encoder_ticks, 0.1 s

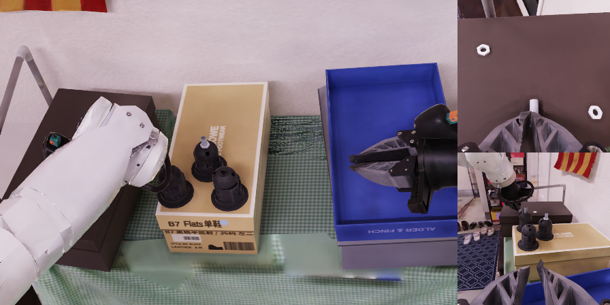R joints 7 -51 -15 -69 82 3 51, 552 -2 213, 17 93 -34, 98 -18 -1, 15. L joints -18 -47 29 -70 -165 -13 76, 575 405 119, 29 50 -82, 93 -33 12, 7. Camera -2 3 957, 61 18 -78, 11 -98 -14
2122,1468,1878,1263,2985,2084,2623,15,1846,1512,2376,1250,174,1901,2916,7

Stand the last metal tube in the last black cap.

2122,1468,1878,1263,2985,2084,2623,15,1847,1519,2338,1250,199,1914,2941,0
